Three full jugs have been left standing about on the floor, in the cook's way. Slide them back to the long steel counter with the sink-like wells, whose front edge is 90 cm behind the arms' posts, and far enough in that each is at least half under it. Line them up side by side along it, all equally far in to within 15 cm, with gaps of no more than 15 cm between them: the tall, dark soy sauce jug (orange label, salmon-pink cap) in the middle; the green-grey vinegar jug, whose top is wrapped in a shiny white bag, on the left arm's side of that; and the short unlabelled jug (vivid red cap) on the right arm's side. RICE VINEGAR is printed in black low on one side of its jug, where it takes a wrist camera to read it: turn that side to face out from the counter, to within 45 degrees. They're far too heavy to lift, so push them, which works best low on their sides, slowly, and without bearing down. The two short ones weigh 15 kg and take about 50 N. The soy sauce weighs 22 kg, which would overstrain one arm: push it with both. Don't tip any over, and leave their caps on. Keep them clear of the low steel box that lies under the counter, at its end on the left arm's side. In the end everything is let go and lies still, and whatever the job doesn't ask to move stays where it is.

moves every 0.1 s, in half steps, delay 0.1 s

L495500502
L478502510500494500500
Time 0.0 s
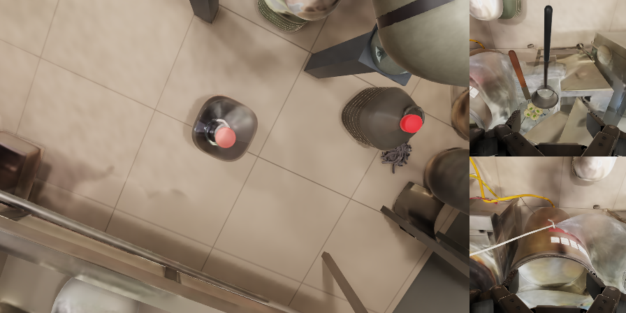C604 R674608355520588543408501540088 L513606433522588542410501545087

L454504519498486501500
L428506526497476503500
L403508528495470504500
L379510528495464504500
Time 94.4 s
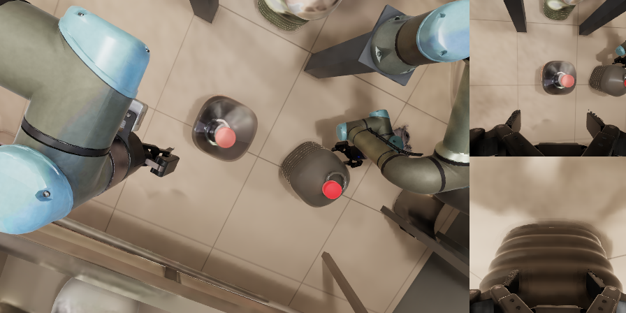C604 R642850162456583464565501424087 L465639222511599495590488457087

R483484472
R484484470
R481484467
R500500500500500500500
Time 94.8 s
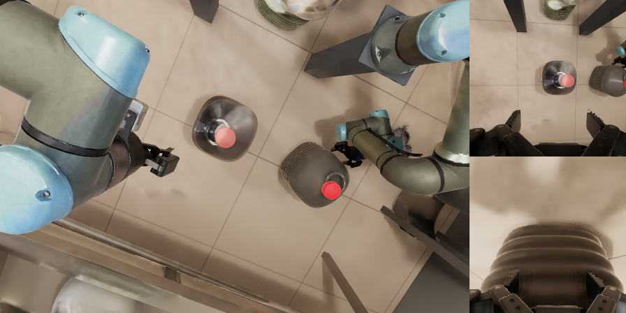C604 R641850162457583465565501424087 L465639222511599495590488457087

R500500500
R508502507
R504500505
hold
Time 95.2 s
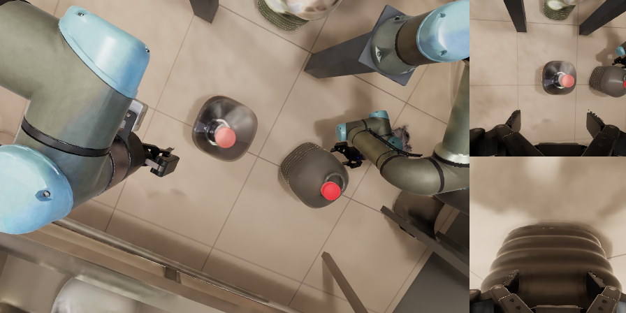C604 R641850161457583465565501424087 L465639222511599495590488457087

hold
R498494495498500501500
R494490487494502501500
R493488484
R494488483
R495492489
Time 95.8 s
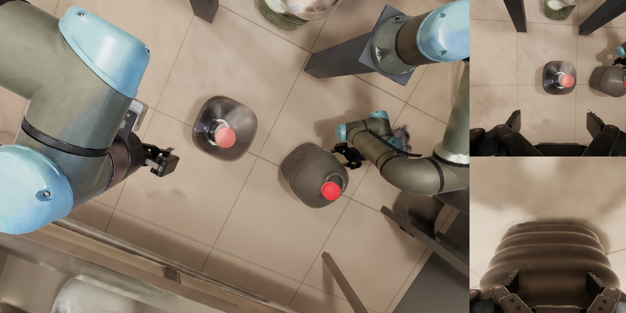C604 R641849160456582463564500423088 L465639222511599495590488457087

R493488485
R493488484
R489488481
R486488480
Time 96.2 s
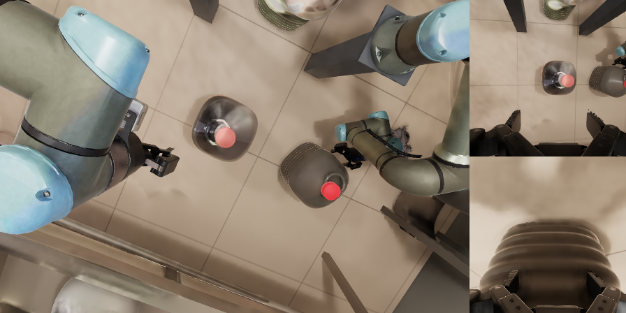C604 R641849160457583464565501424088 L465639222511599495590488457087

R486486478
R486486478
R487486475
R483486472
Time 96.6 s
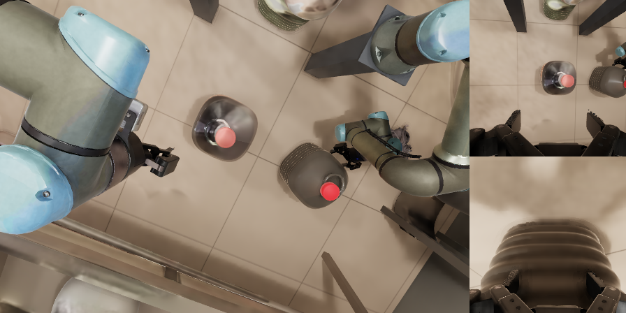C604 R640848160457583464565501424087 L465639222511599495590488457087

R500500500500500500500
R500500500
R511504504
R506502504
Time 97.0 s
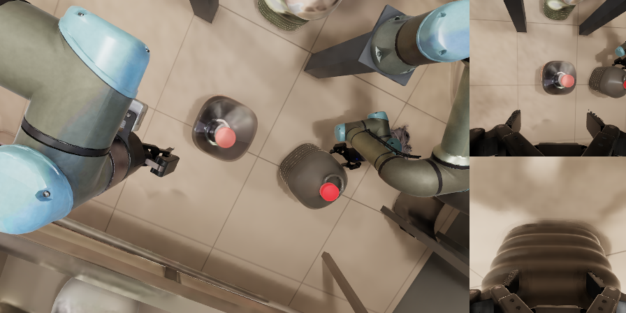C604 R640849160457583464565501424087 L465639222511599495590488457087

R506504504
R498494495498502501500
R495488485496502502500
R495486480
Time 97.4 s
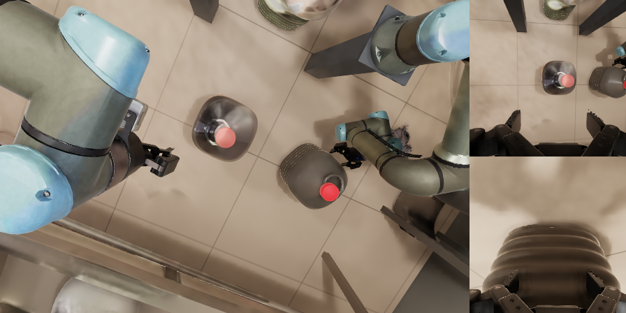C604 R640849160456582464564501423087 L465639222511599495590488457087

R496486482
R495490485
R494492487
R492494486
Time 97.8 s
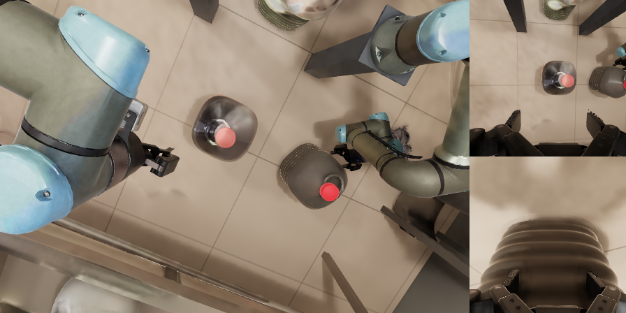C604 R640847159456582464564501424088 L465639222511599495590488457087

R491492484
R488492479
R487488475
R484488474
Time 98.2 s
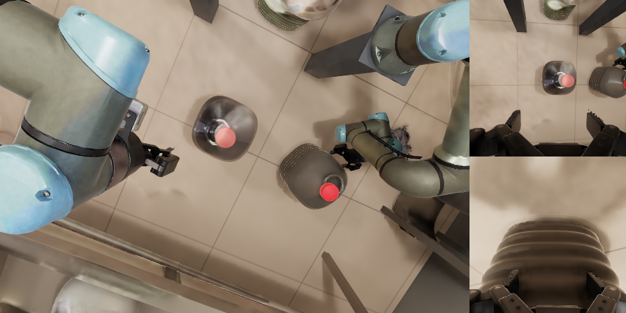C604 R639848159456583465565502424087 L465639222511599495590488457087

R500500500500500500500
R500500500
R510504507
R506504504
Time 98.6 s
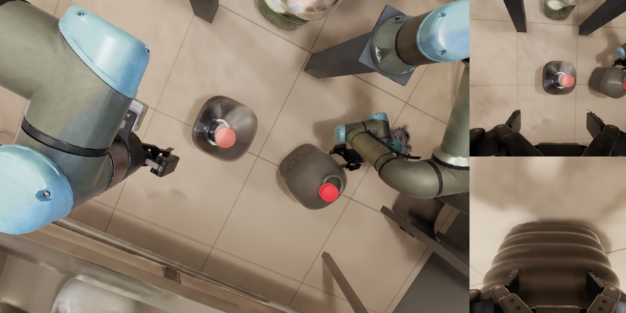C604 R639848159456583465565502424087 L465639222511599495590488457087

R506504504
R505512502
R510522507497502499500
R512532508
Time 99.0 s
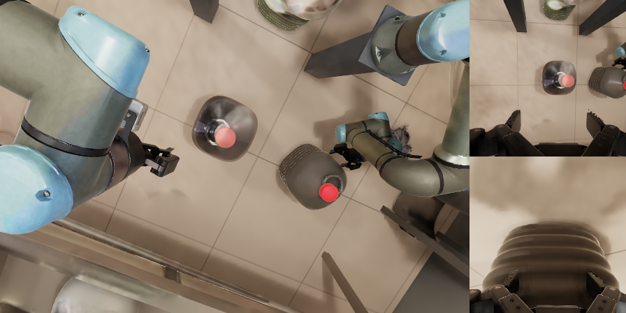C604 R640850160456582464564501424087 L465639222511599495590488457087

R510528507496502500500
R506530504
R503532501
R502536499
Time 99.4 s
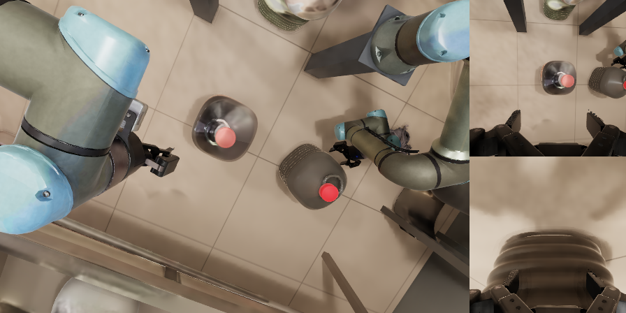C604 R642855161456582463564500423087 L465639222511599495590488457087

R500528500
R493514494
R486502489
R485496482
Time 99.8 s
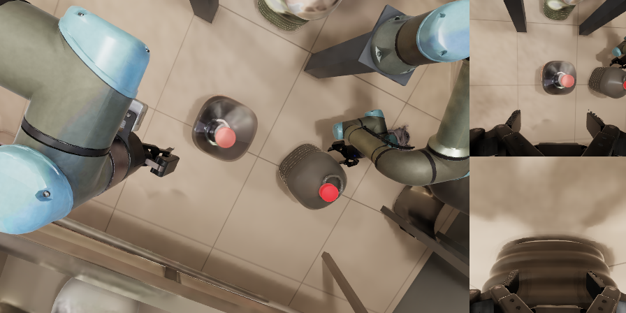C604 R641859160456582463564500423087 L465639222511599495590488457087

R490490483
R494488481
R496486482
R497490484
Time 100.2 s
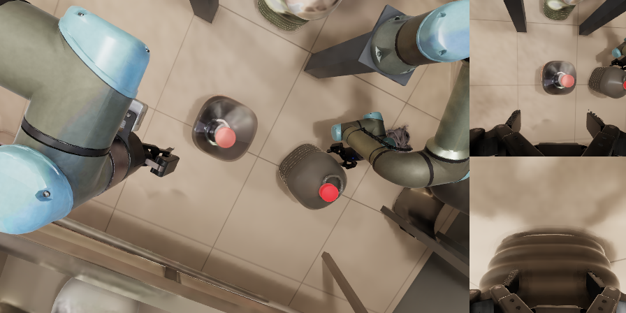C604 R639857158456582463564500423087 L465639222511599495590488457087

R496492486
R493492485
R491490484
R489488481
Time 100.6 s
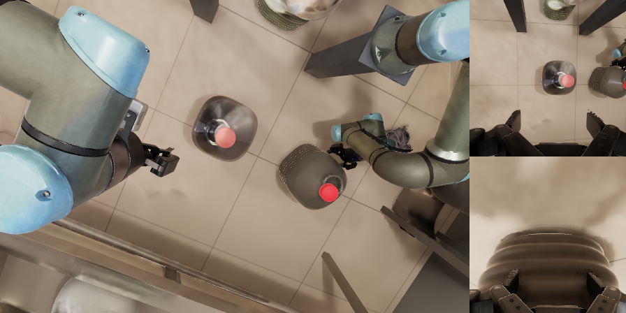C604 R639857158456582464564500423088 L465639222511599495590488457087

R486488478
R500500500500500500500
R500500500
R505500502
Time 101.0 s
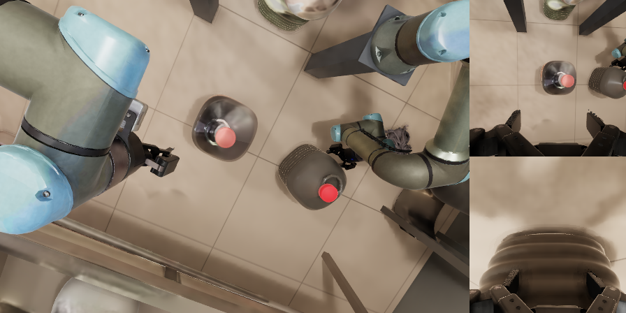C604 R639857158456583464564501423087 L465639222511599495590488457087

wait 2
R499494494
R496488486498502501500
R494484483
R493486484
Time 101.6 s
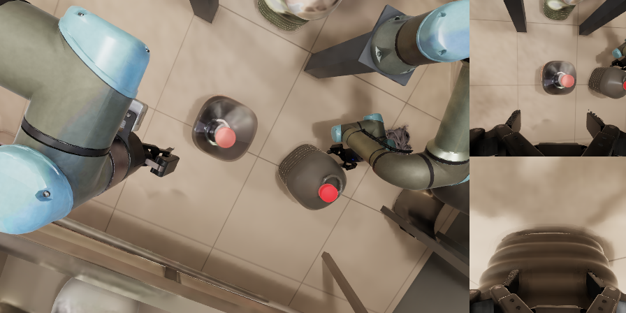C604 R639856157456582464564501423087 L465639222511599495590488457087

R493488484
R490488483
R488486479
R486484478
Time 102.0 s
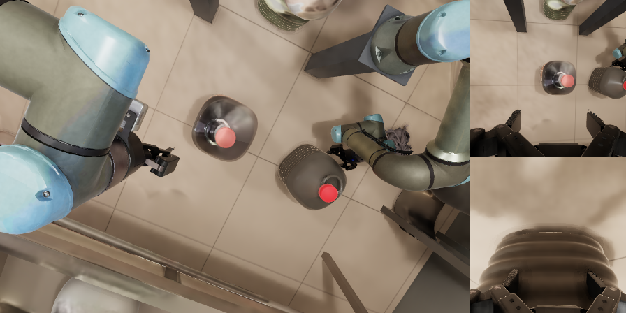C604 R638856157456583465564501423088 L465639222511599495590488457087

R486484478
R487484477
R487484477
R484482470
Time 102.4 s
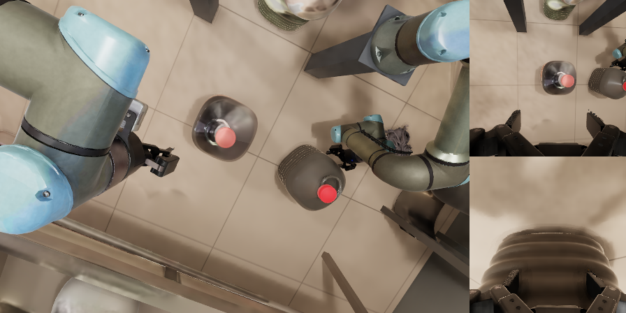C604 R637856157456583465564502423087 L465639222511599495590488457087

R482484471
R483482468494500501500
R478482466
R500500500500500500500
